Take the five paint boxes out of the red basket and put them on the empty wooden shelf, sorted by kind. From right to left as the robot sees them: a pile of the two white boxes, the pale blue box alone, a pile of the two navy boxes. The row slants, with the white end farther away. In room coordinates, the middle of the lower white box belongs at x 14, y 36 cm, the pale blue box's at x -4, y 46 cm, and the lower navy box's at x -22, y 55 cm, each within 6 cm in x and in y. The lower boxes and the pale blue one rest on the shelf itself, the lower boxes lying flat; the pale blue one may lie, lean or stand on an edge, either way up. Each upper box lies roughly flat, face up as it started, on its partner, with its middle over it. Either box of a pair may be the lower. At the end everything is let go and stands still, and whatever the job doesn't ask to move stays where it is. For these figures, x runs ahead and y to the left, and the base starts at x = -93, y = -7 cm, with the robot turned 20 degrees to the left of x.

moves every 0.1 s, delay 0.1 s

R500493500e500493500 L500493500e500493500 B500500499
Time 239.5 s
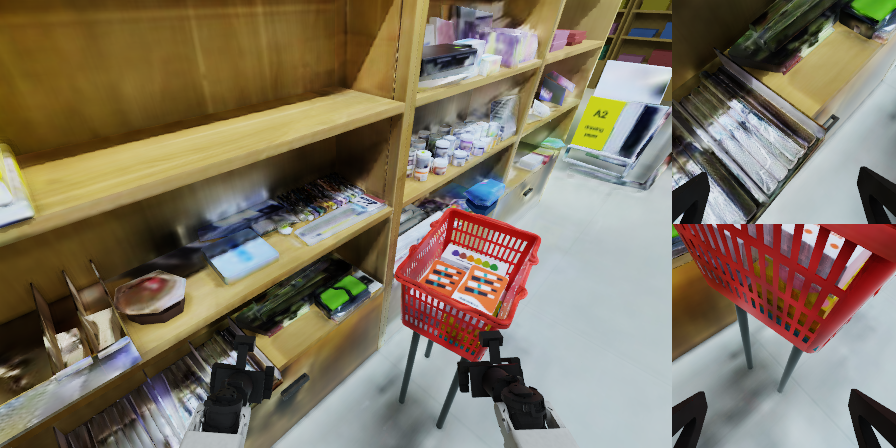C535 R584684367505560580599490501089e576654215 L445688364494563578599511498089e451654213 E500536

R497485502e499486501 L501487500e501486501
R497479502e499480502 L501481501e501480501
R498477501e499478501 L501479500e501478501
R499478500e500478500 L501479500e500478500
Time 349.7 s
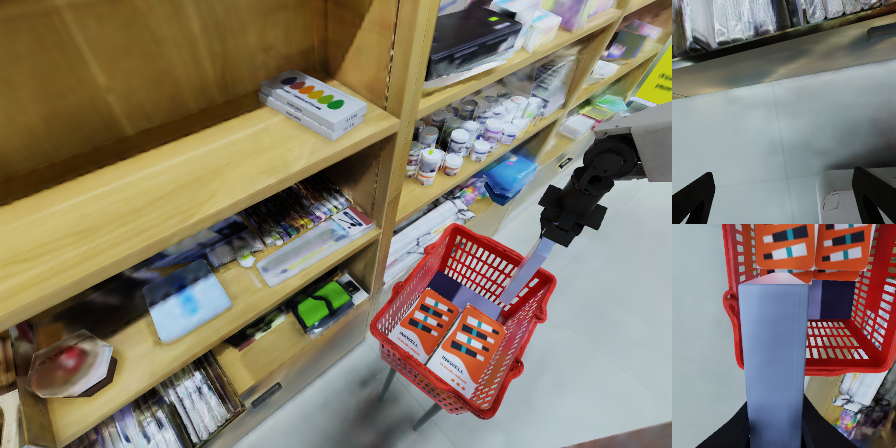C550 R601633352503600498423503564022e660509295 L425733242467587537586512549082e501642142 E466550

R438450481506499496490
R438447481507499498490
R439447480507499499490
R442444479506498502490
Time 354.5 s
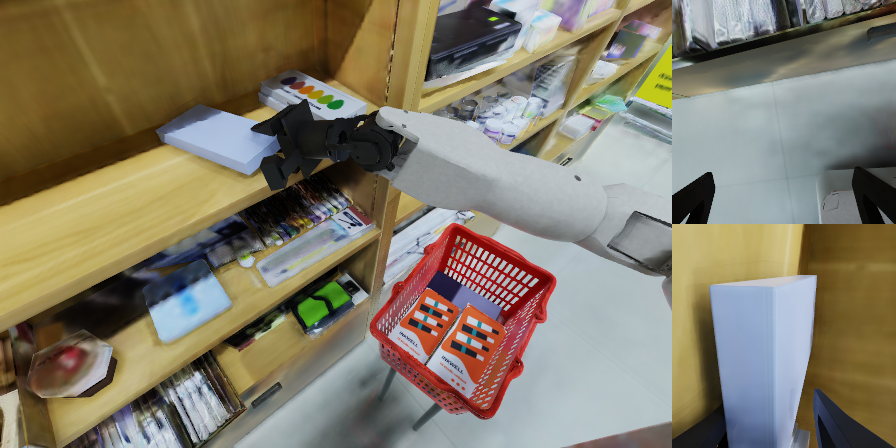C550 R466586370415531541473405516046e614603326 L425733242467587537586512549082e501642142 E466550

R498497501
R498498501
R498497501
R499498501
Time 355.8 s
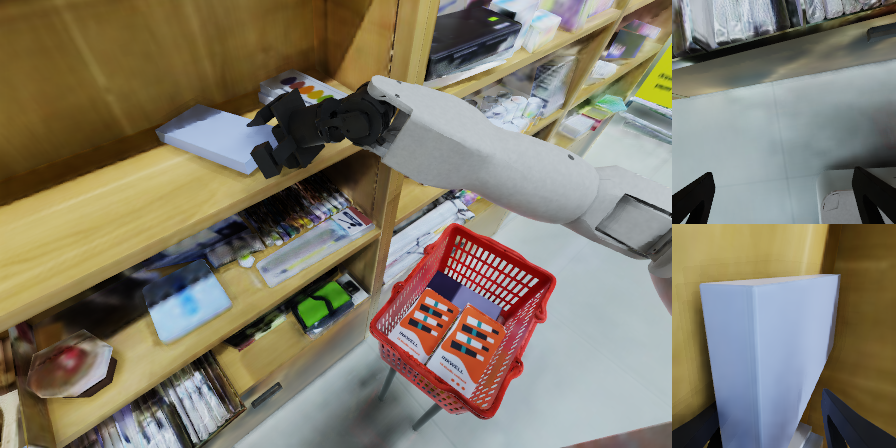C550 R466585370421548538459412525055e611598331 L425733242467587537586512549082e501642141 E466550

R528500483
R536506481
R537504481502500501500
R531505484503500502500
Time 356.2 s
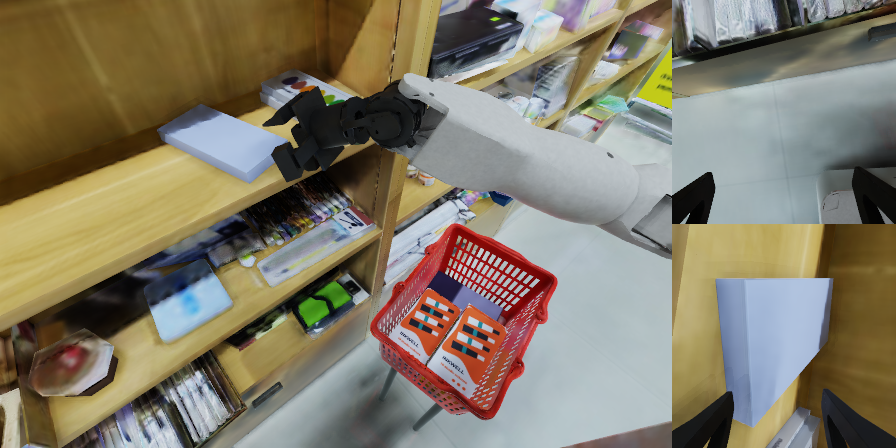C550 R477580363419544538463410523055e622594327 L425733242467587537586512549082e501642142 E466550

R530510484502500502500
R527508484502500502500
R536512489497498488506
R536509495496497482506
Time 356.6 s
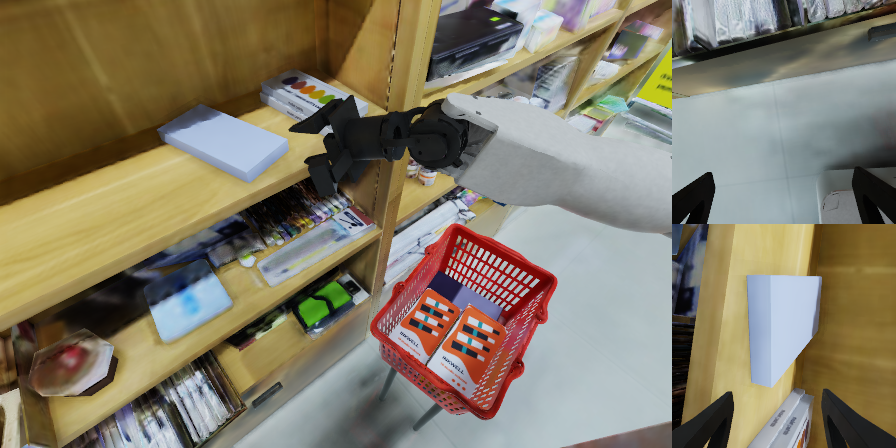C550 R488584356419546537460411524057e635585322 L425733242467587537586512549082e501642142 E466550

R545497504497495476500
R534497503497496482500
R538499504497497484507
R539504503496497485507
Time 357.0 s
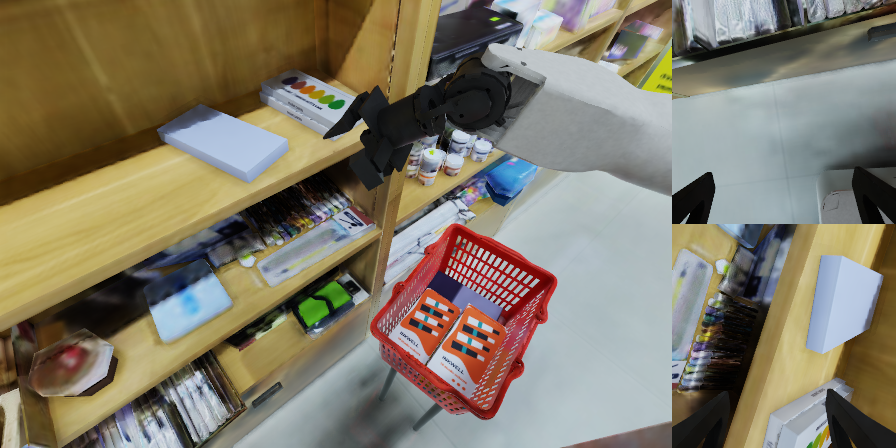C550 R502580357430565530439424524063e644570321 L425733242467587537586512549082e501642142 E466550

R553509502495496479500
R546507503496497481500e518469489
R538506504497498487506e518467487
R532510501496498492506
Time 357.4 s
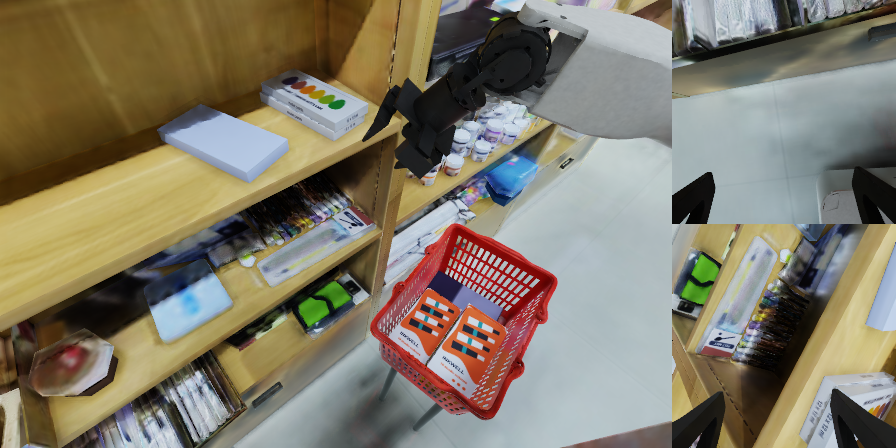C550 R518581358445580523423441524069e651557317 L425733243467587537586512549082e501642142 E466550

R535513500496498491500
R537510502498499491500
R538511502497499491500
R535510501497499492500
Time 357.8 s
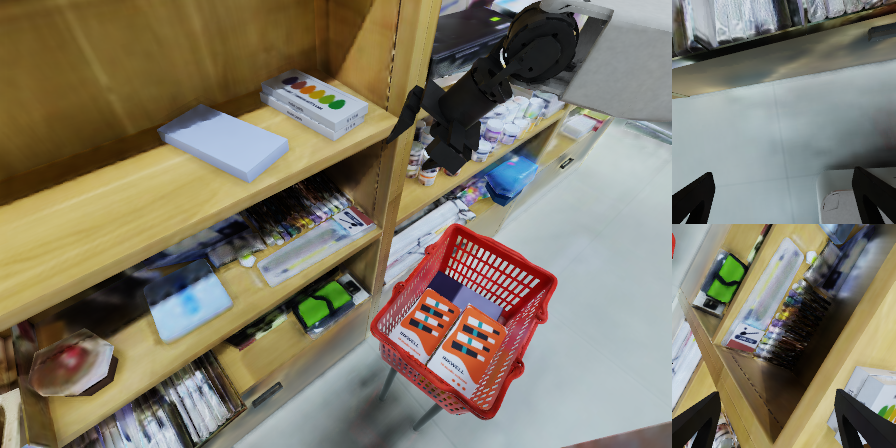C550 R530585357453587517417450524072e657542310 L425733242467587537586512549082e501642142 E466550

R533514501497499494506e510455479
R536515501497499496506e509451474
R536518500497500495500e507460477
R544520501497500494500
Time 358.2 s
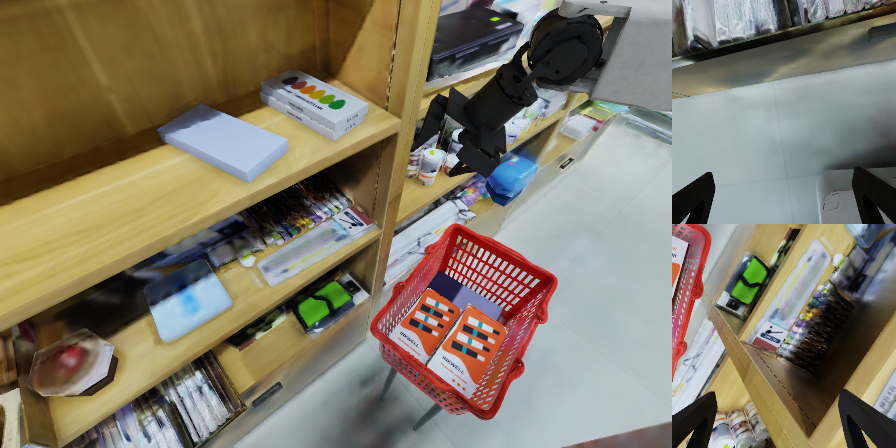C550 R542590357458590513414456525077e661527302 L425733242467587537586512549082e501642142 E466550

R542516500497499496500
R558530502496500497506
R569542505497501499506
R575558508498503498509
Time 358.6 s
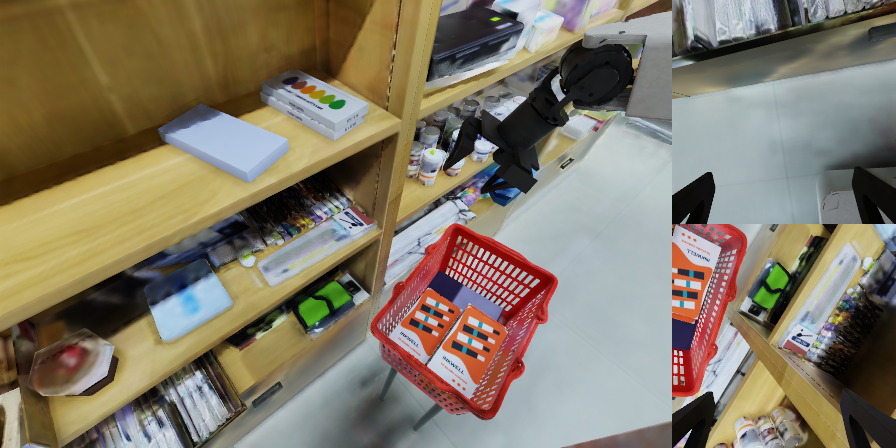C550 R562603357458590507413458527081e664517292 L425733242467587537586512549082e501642142 E466550

R565562510499505500506
R553570512497507499506
R546576514496508497500
R536580515494509495500
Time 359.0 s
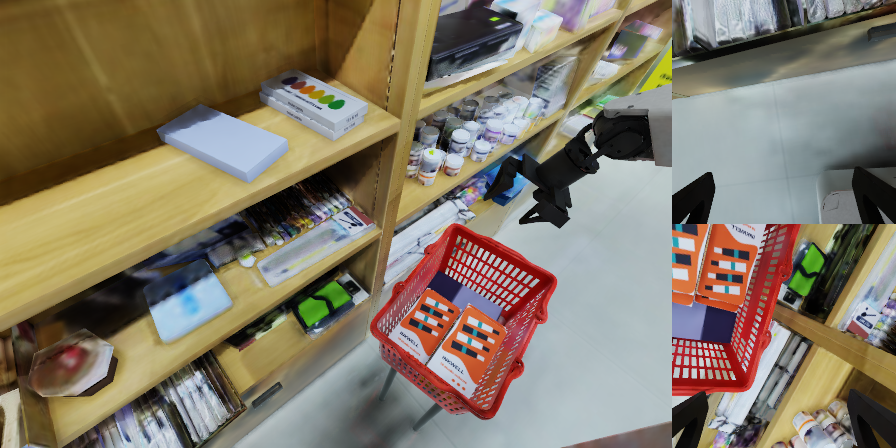C550 R585629363459591509416459536089e665518290 L425733243467587537586512549082e501642142 E466550

R519553508495505496500
R516552508494505495500
R513537506496504496500e495520516
R517544513494506493500
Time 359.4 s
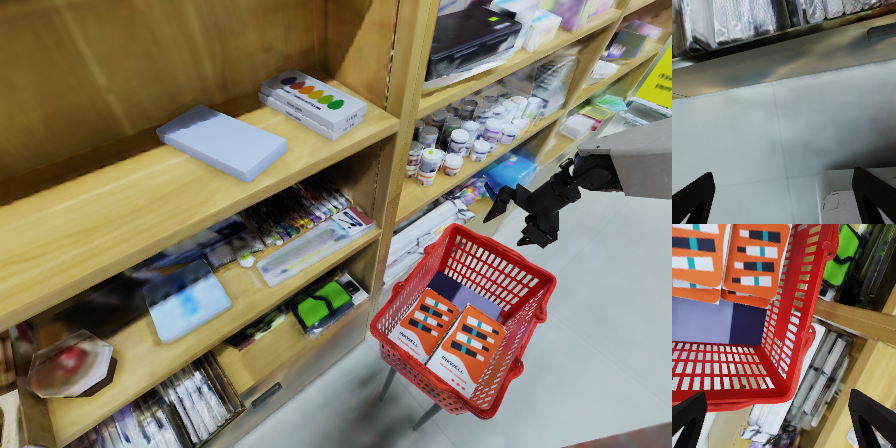C550 R593649370465593508418466546089e664530298 L425733242467587537586512549082e501642142 E466550

R514544503492505493500
R514551509492506492500
R511545507492505493500
R509546509491506492500
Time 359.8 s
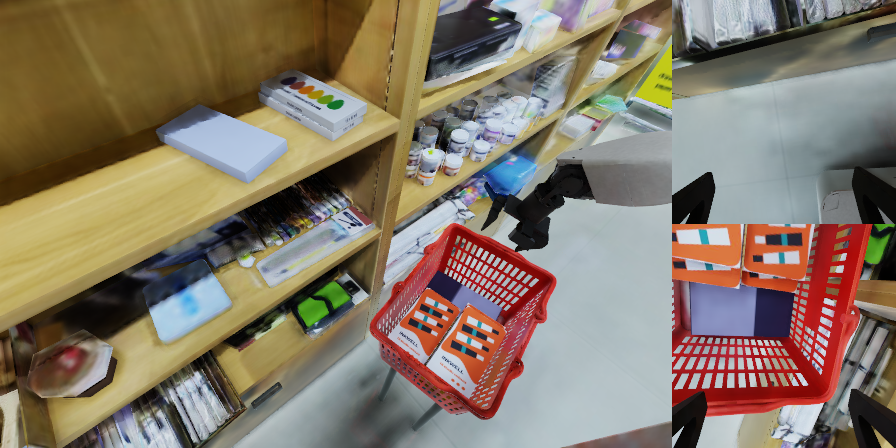C550 R598665374475597501419479554089e661544305 L425733242467587537586512549082e501642142 E466550

R510545511491506491500
R509545514491506491500
R508547510490506491500
R503530505494504495500
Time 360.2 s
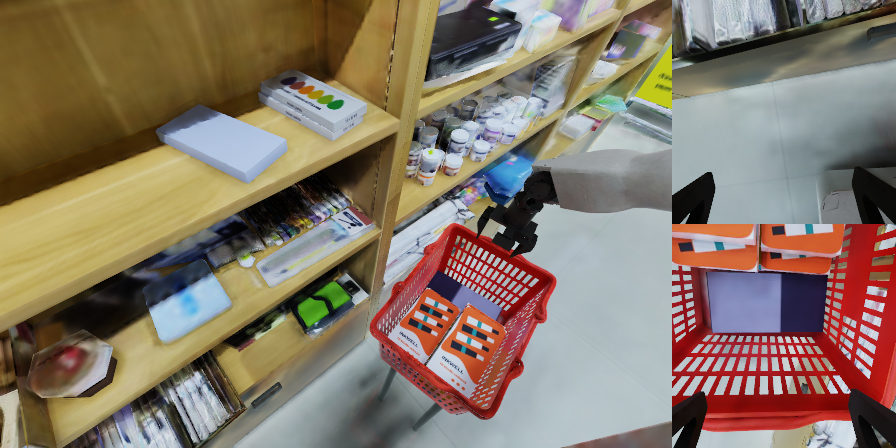C550 R603681380489599490422497563089e657560310 L425733242467587537586512549082e501642142 E466550

R498513500497502498500
R501501498
R503498501
R503500500
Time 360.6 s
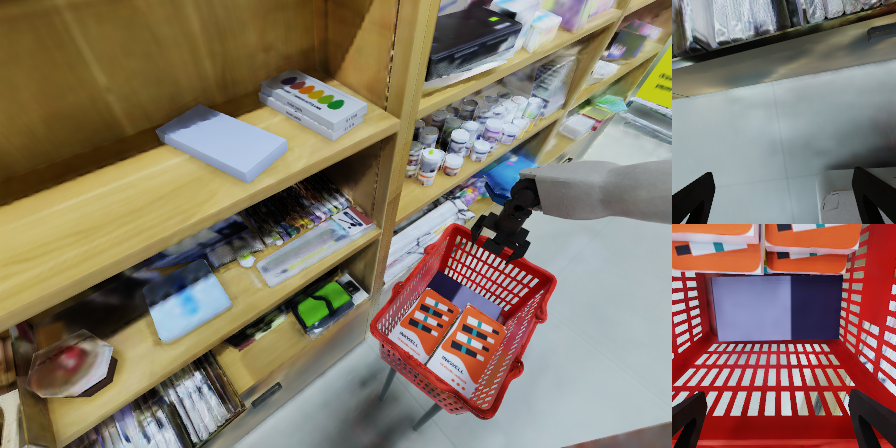C550 R602685379489599488423500564089e654567311 L425733242467587537586512549082e501642142 E466550

R504501499
R503502498
R503501499
R502501499
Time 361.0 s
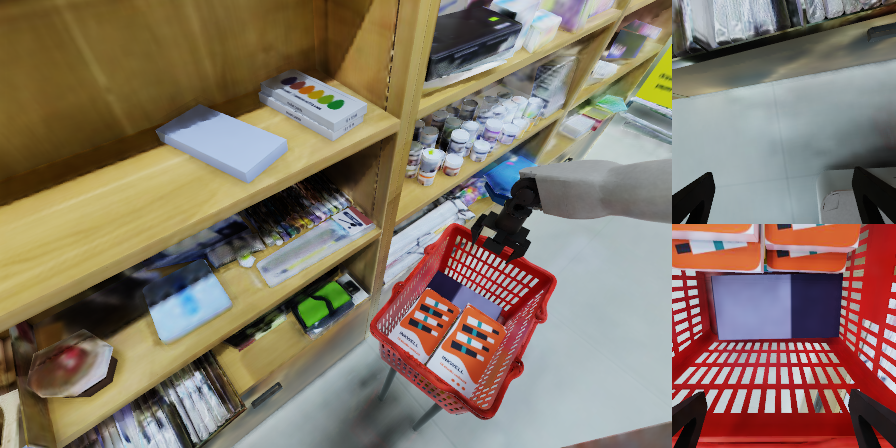C550 R603684379490599488423500564089e654567311 L425733242467587537586512549082e501642142 E466550

hold
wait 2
R496522502501500499500 L500500499
R491542505502499498500 L500499499
R484555505503499498500
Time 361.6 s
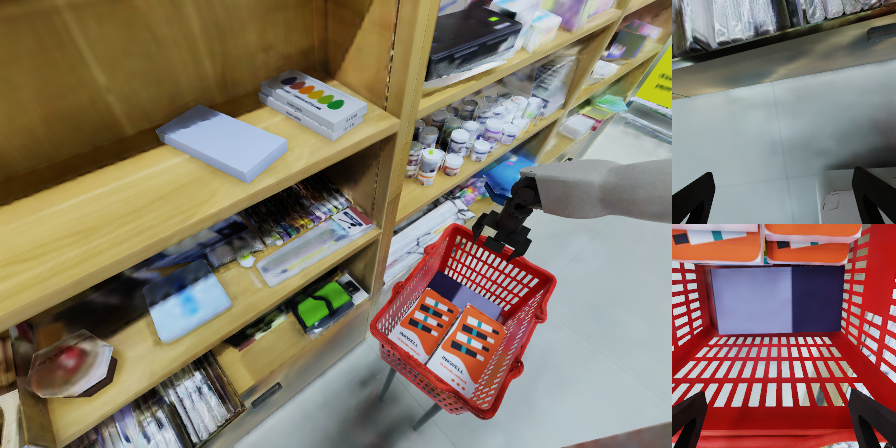C550 R604689383493599491424500565089e652572312 L425733243467587537586512549082e501642141 E466550

R478559499
R480557501501500499500
R484555505502500498500
R484555504503500498500
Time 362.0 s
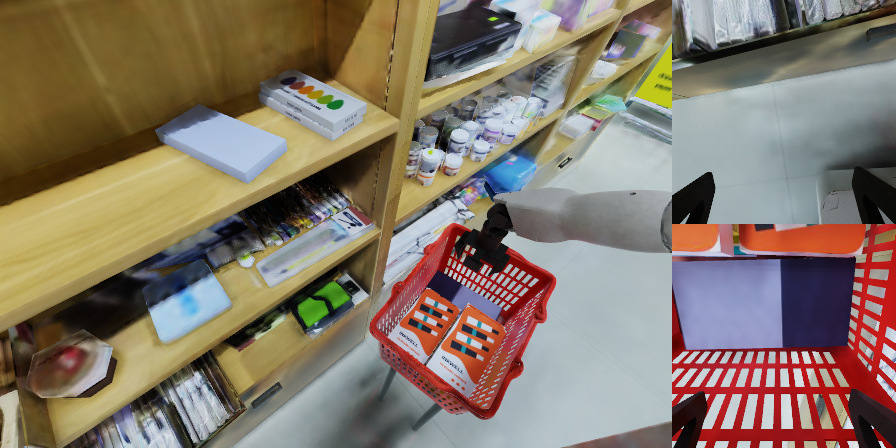C550 R599712383496600492424502564089e643589313 L425733242467587537586512549082e501642141 E466550

R483554505
R486555502
R490555500
R492541499
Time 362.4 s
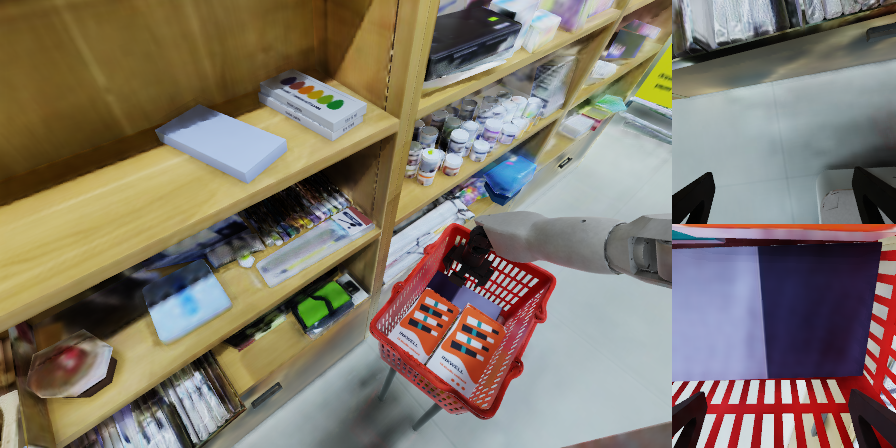C550 R597732385497600495424501565089e632604313 L425733242467587537586512549082e501642141 E466550

R492527498e479525495
R493517500e486517496
R499516499
R507513494500499499500
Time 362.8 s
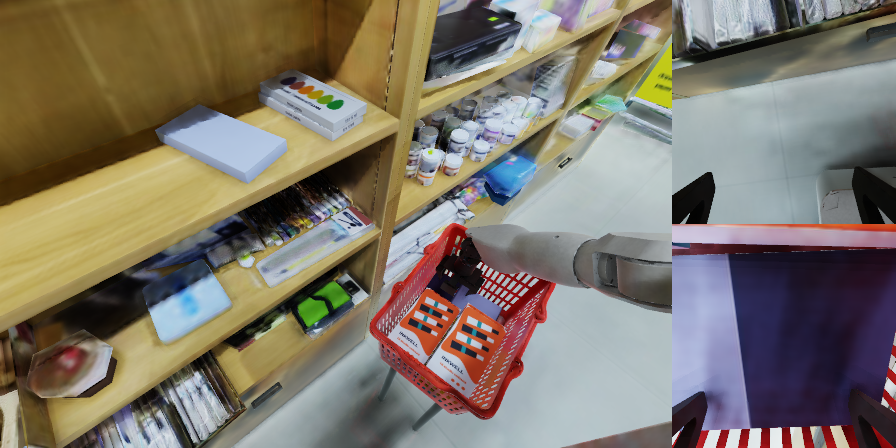C550 R595740385496600495424501565089e625612313 L425733242467587537586512549082e501642141 E466550

R510510492
R514506489499500495500
R519504486496500492500
R523503482493499490500
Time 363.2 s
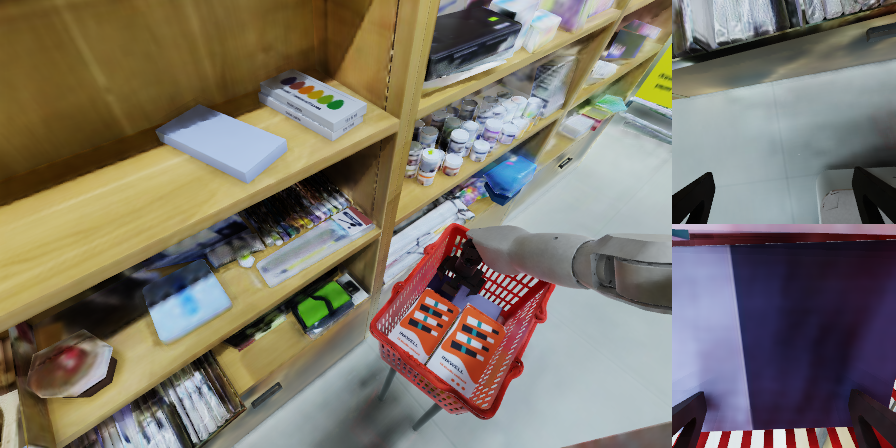C550 R596740384498600494424502565090e624612313 L425733242467587537586512549082e501642141 E466550

R525502481492499489500
R525501481491499487500
R524501481490499487500
R523500483490499486500
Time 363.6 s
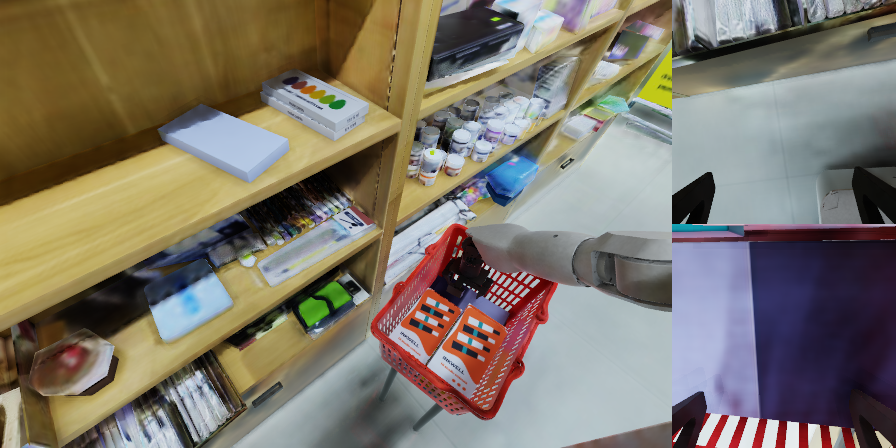C550 R604738380512598484426520564090e623611314 L425733242467587537586512549082e501642141 E466550

R521500484490499486500
R511502488493499492500
R505503492497499496500
R499499498
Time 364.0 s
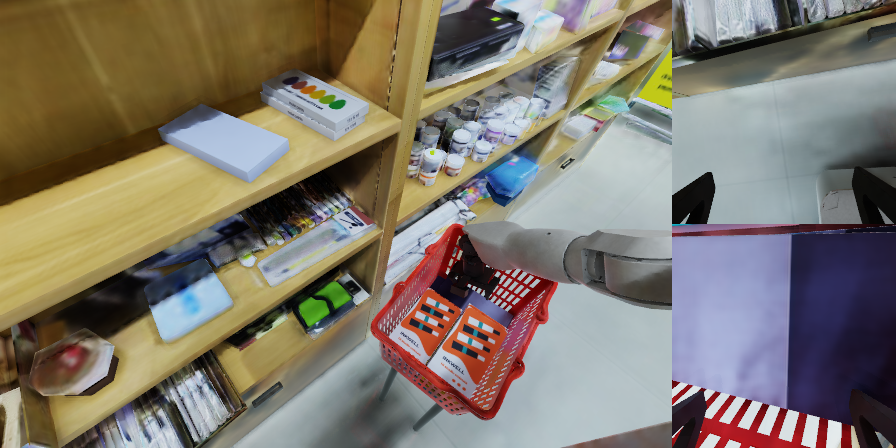C550 R608737378522595476429532562090e621612315 L425733242467587537586512549082e501642141 E466550

R494494502
R489492505502499503500
R486491506506499508500
R482496509509500513500
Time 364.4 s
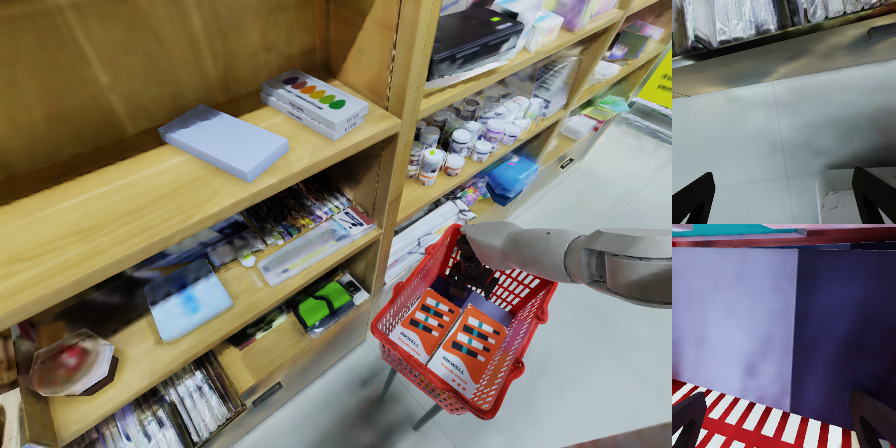C550 R602735378519596478426529561090e623611315 L425733242467587537586512549082e501642141 E466550

R484502511510501515500
R483511513509500512500
R477515515509499511500
R480512508505499507500
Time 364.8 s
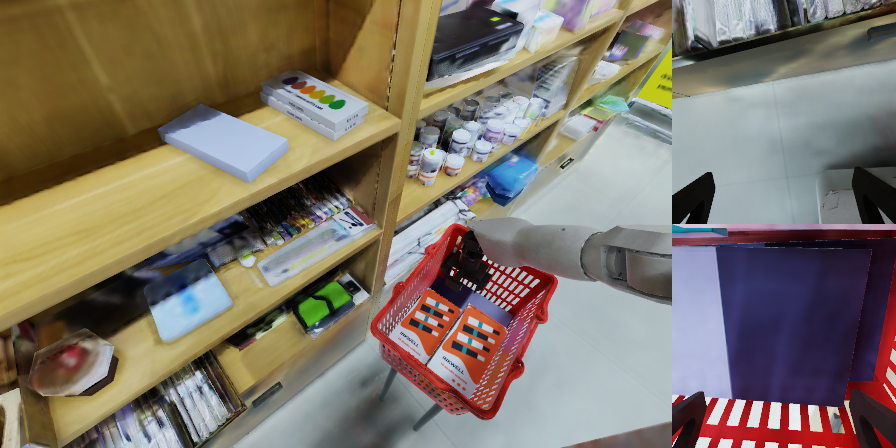C550 R597736386501600494424505565090e626609314 L425733242467587537586512549082e501642141 E466550

R490507499
R497503498
R498501499
hold
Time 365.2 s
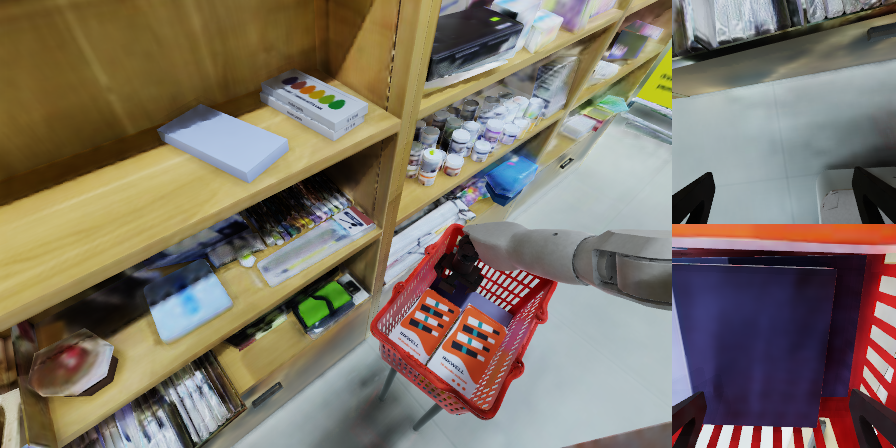C550 R593738385498600494424503565090e624611313 L425733242467587537586512549082e501642141 E466550

hold
R499506499
R499510498
R498510499499500499500
R494509498498500499500
R496507496497500497500
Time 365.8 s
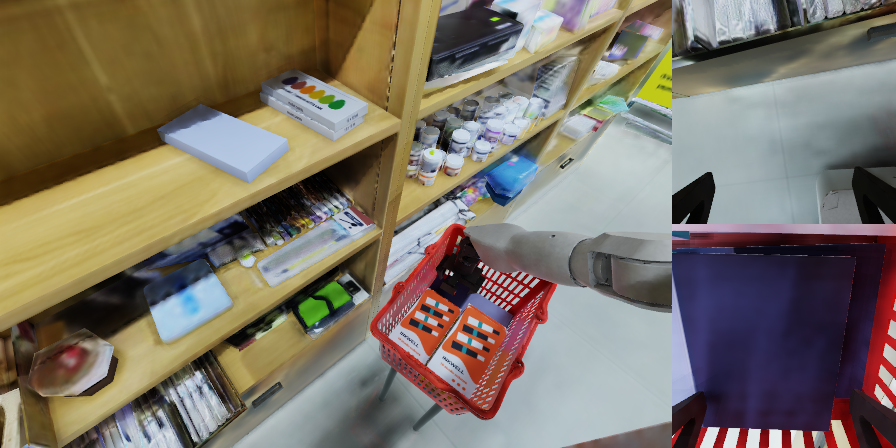C550 R595741385500600493424505565090e622613313 L425733242467587537586512549082e501642141 E466550

R498503497496500496500
R504503496497500496500
R506503495498500497500
R510503494
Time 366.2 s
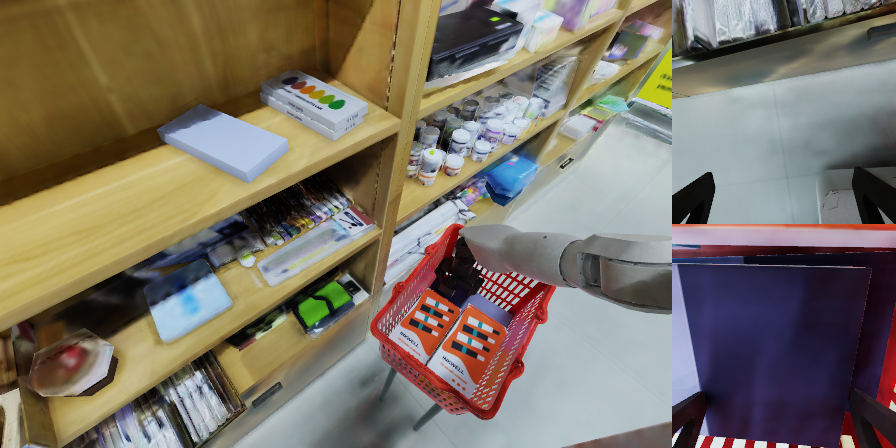C550 R596741383505599488425512565090e620614314 L425733242467587537586512549082e501642141 E466550

R513502494498500499500
R509501496
R508501498
R507502498
